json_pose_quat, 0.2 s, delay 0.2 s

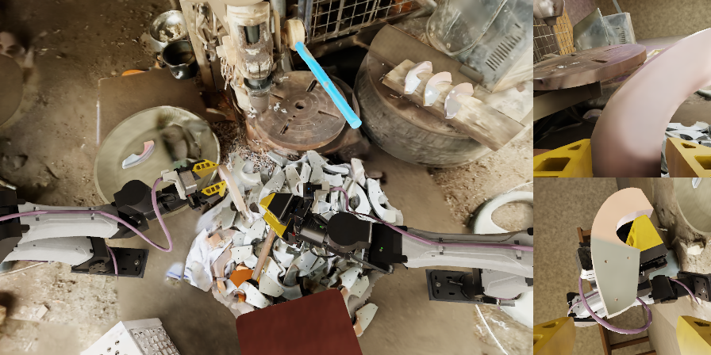R 101 38 415, 38 91 -16, -19 -10 -98, 57. L 193 163 373, 48 -87 8, -86 -49 -15, 39. Camera -81 0 1021, 39 7 -92, 7 -100 -4
{"right": {"position": [0.101, 0.038, 0.415], "rotation": [0.642, -0.736, 0.198, -0.082], "gripper": 0.057}, "left": {"position": [0.193, 0.163, 0.373], "rotation": [0.325, 0.559, -0.386, 0.658], "gripper": 0.039}}

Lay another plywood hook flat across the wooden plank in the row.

{"right": {"position": [0.100, 0.041, 0.436], "rotation": [0.668, -0.712, 0.205, -0.075]}, "left": {"position": [0.195, 0.164, 0.394], "rotation": [0.332, 0.537, -0.368, 0.682], "gripper": 0.000}}
